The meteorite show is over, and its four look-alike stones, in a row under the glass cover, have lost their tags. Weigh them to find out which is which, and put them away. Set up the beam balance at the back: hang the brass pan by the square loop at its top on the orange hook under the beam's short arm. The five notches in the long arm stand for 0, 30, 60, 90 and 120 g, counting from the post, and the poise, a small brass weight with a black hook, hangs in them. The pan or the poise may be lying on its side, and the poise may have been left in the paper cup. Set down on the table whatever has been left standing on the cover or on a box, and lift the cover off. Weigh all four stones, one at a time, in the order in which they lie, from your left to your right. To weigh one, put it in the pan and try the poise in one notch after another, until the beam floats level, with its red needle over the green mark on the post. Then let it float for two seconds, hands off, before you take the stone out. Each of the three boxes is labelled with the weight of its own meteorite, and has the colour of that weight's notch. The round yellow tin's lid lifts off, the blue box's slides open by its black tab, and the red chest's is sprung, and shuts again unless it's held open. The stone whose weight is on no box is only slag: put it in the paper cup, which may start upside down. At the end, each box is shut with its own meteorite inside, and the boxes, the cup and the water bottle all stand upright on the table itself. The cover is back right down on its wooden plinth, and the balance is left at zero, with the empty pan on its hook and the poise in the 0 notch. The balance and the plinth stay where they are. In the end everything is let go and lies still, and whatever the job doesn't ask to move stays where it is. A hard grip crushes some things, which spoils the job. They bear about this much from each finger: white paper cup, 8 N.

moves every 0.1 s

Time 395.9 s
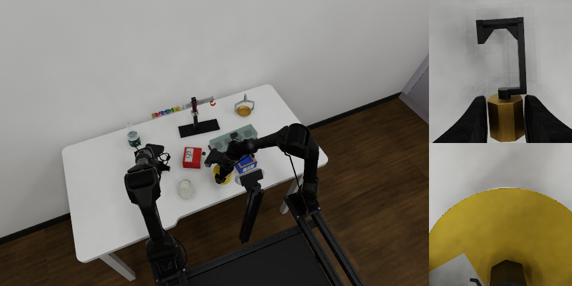C554 R504782407485598515541492591084 L434785411505598521598499479024

R483513492
R483511497501500503490
R483509500501500503490
R484505501501500503504
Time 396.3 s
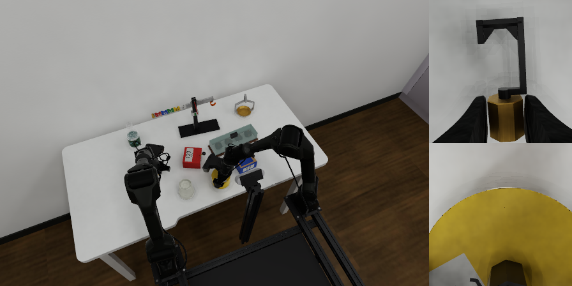C554 R503788406486598515541492591084 L434785411505598521598499479024

R485503502501499504500
R486502502501499504490
R486502502501499504490
R488503502501500504504
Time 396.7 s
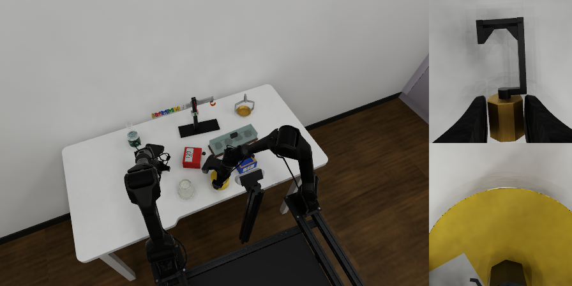C554 R502790406486598515541492591084 L434785411505598521598499479024

R488503502501500504500
R489502502501500503490
R492501501
R493501501501499502504
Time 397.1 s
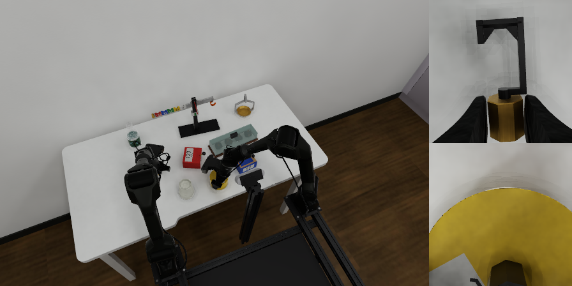C554 R501790406484597516542492591084 L434785411505598521598499479024

R493501501
R493501501501499501490
R494501501
R495501501500500501504
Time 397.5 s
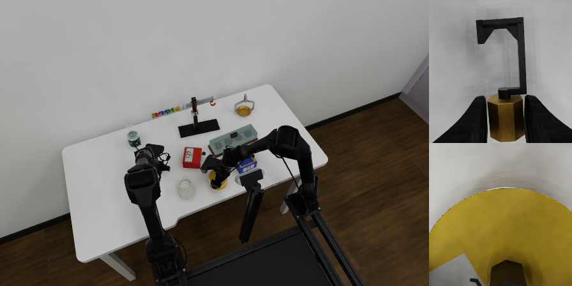C554 R500790406483597516541492591084 L434785411505598521598499479024

R496501500
R497501500500500501490
R498501500
R499501499500500500504
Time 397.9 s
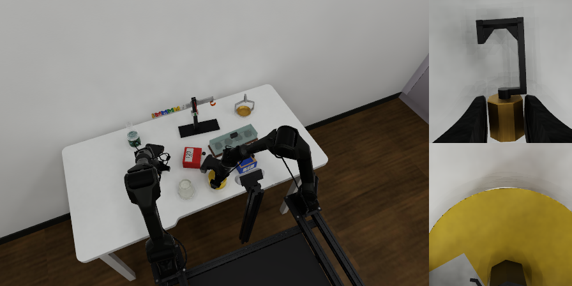C554 R499790406482597516541492591084 L434785411505598521598499479024

hold
R500501499500500500490
hold
R501501499500500500504
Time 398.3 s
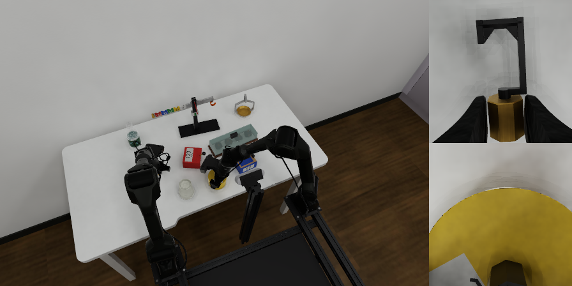C554 R499790406482597516541492591084 L434785411505598521598499479024

R501501499500500500514 L506488506503502500490
R501501500500500499513 L512475513506505499490
R502500500500500499509 L512476512506505499490
R502497501 L520475514508508498490
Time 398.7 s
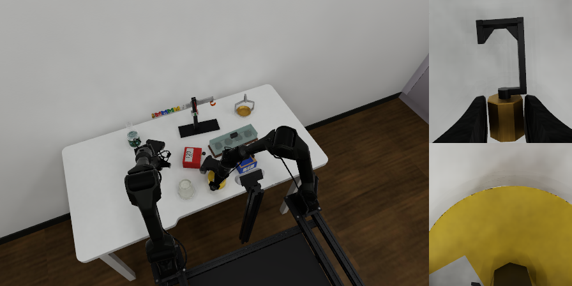C554 R499792406482597516541492591096 L436779414506596526597500476024

R502496501 L527475513509510498490
R501496501 L533471515510512497490
R501497501 L525478511507509498490
R501497501 L526479511507509498490
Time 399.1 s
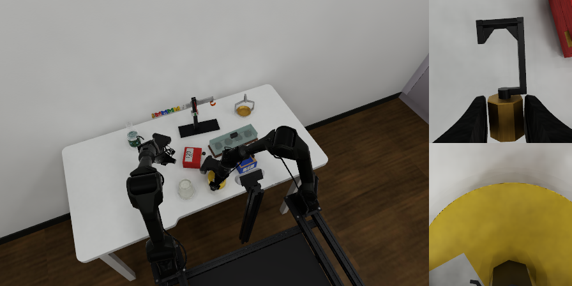C554 R499792406483597516541492591096 L443772418511593534594501466024

R500497501 L529478510508510498490
R500497501 L534474511510512497490
R503485499 L543468511513515496490
R506473498 L549463512515517496490
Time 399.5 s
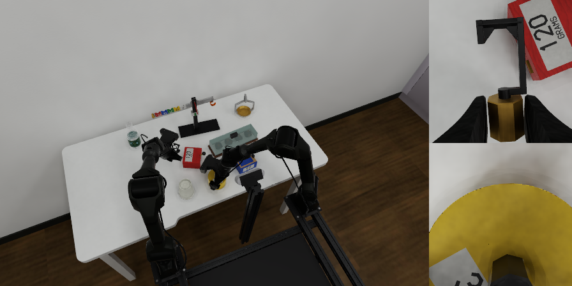C554 R499789406482597517542492591096 L453764420519589541589502454024

R507462499500501502500 L545467510513515497490
R506458499501502504500 L537472508512512497490
R504467499501502504500 L523480507509508498490
R500468506502505509500 L513488506506504499490
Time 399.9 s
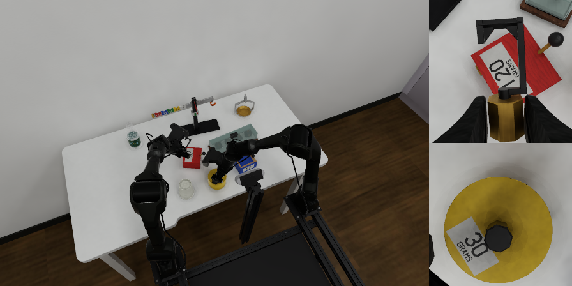C554 R501776407479596519544492590096 L463757422528584547582505443024

R498467512503508513500 L506494505503501499490
R497476511503507511500 L503496504
R493479517503509514500 L502496504
R491481521504511516500 L502497504
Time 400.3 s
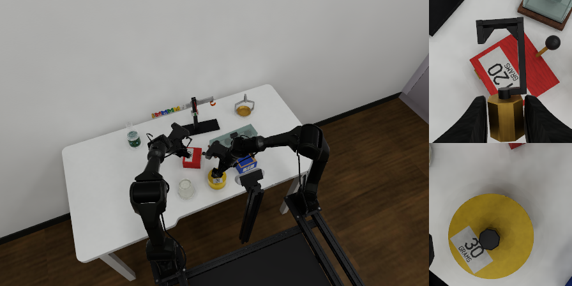C554 R501767410469592524552495585096 L463757422528584547581506442024

R489480526503513520460 L502497504
R486480528503514521460 L502498503
R485483528502513522460 L502498502
R484484527501513522460
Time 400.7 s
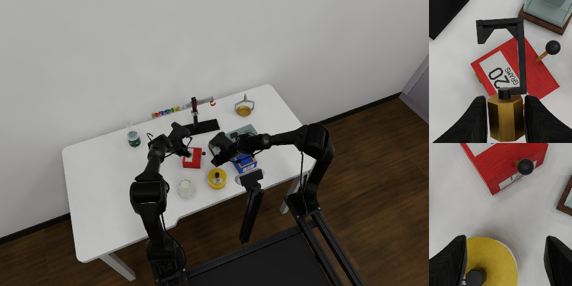C554 R498762419455583533565504576042 L464756423528583548581506442024

R484486526500511523470
R483486524498510524487
R483487523497509524500
R484488522497509524500
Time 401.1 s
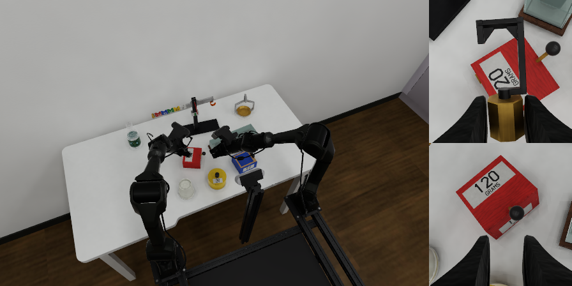C554 R494757427440570539570522568021 L464756423528583548581506442024

R485490521495509524500
R486493521494508524500
R487495518492506524500
R488495515492504523500
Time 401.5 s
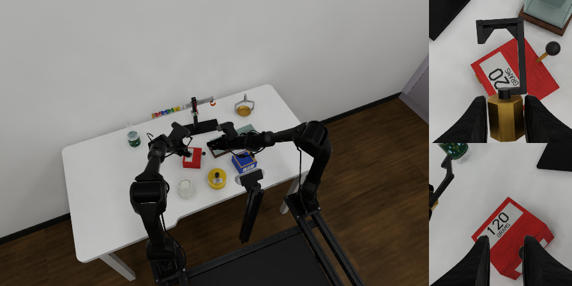C554 R491754434428556541568544559021 L464756423528583548581506442024

R489496510490502523500
R490496507489501523500
R491496503488499522500
R491496501487498521500
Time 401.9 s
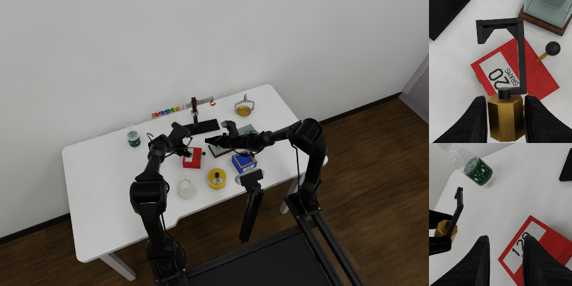C554 R488752437417541537556566551021 L464756423528583548581506442024

R492495498486497521500
R493495496485496520500
R494496494486494518500
R494496493487494516500
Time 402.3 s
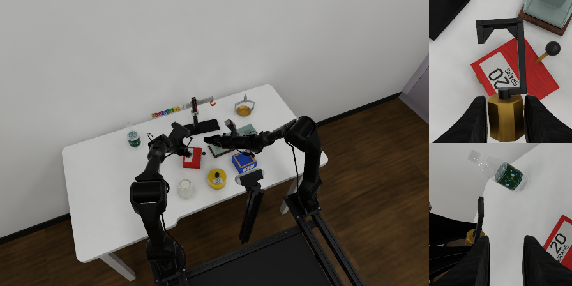C554 R486750436409528529538583541021 L464756423528583548581506442024

R495497493489494513500
R495497493491495511500
R494497493493495509500
R494497495495496508500
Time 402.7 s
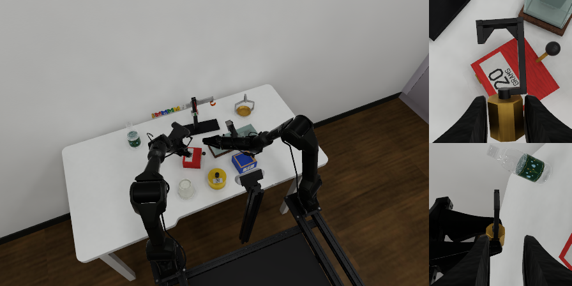C554 R485749434405521522527590534021 L464756423528583548581506442024

R496498498497497505500
R497498500499499503500
R498499502
R498499502
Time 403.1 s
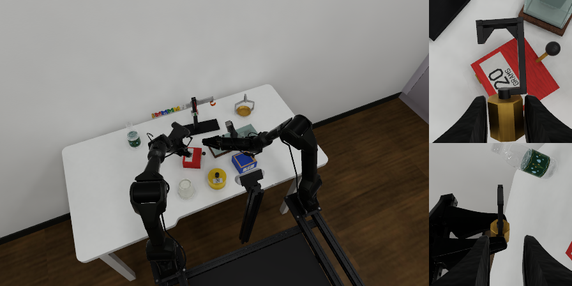C554 R484749433404519520525591532021 L464756423528583548581506442024

R498499502
R498499502
R498499502
R499499501
hold
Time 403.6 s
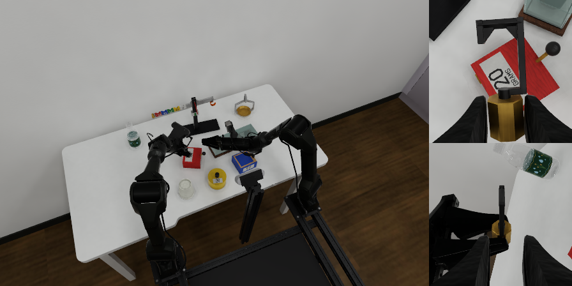C554 R484749433404518519524592533021 L464756423528583548581506442024

hold
hold
hold
R490500503500499500500
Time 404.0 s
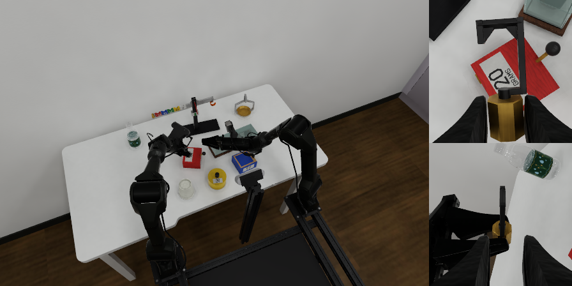C554 R484749433403518519523591533021 L464756423528583548581506442024

R482500505501497500500
R484501504
R484504501500497498500
R484505498500497498500
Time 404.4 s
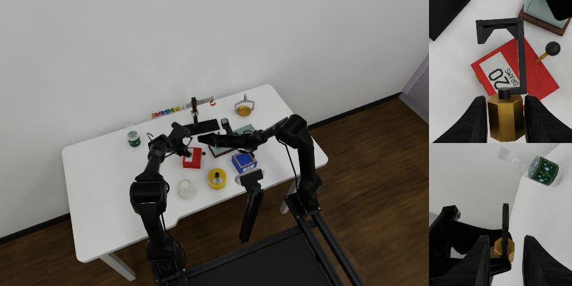C554 R479748436403516519522591535021 L464756423528583548581506442024

R485505497500497498500
R487505497499498498500
R489505497499498498500
R490504498499498498500
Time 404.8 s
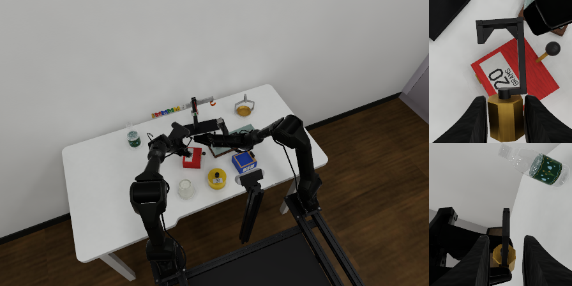C554 R475749437403516518521591536021 L464756423528583548581506442024

R490504497
R491504497
R490505497
R493504497
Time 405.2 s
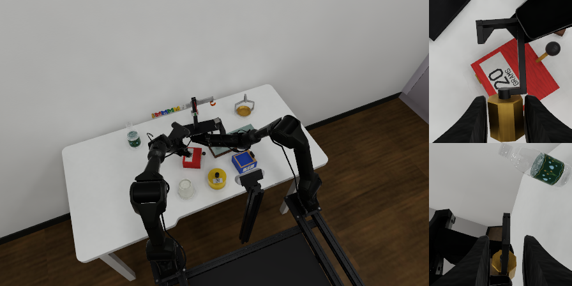C554 R472749437403516517521591536021 L464756423528583548581506442024

R495504496
R498503496
R499503497
R499503497
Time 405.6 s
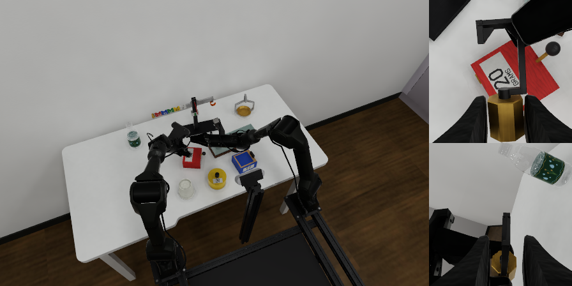C554 R471749437403516516521591536021 L464756423528583548581506442024

R499503497499499498480
R499502497500499498480
R499501498500499499492
R500502499
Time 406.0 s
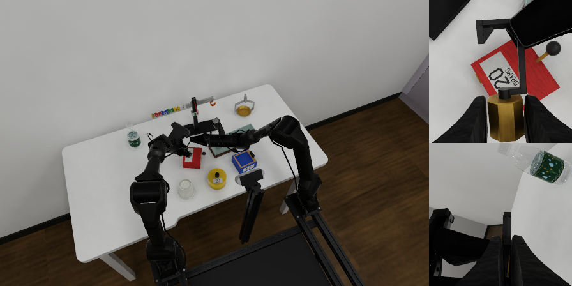C554 R471749437403517516521591535005 L464756423528583548582506443024

R500502499
R500502499
R500502499
R500502499
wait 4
L500500500501501501516
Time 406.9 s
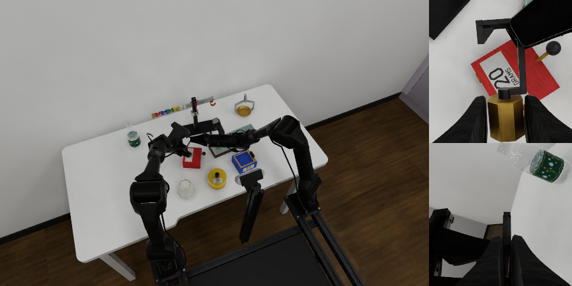C554 R471750437403517516522591535005 L464756423528583548582505443026

L500500500501500500516
L500500500500500500512
R500495501 L499503500
R500492502500501503496 L499504499
